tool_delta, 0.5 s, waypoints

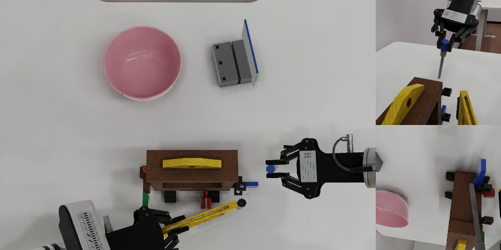R 135 762 141, -85 52 8, 4 21 -98, 13. L -15 822 59, 81 50 30, 35 0 -94, 11. Camera 950, 0 96 27, 100 0 0

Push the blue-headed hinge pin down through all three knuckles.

R442509509521470535487 L500500500500500500489
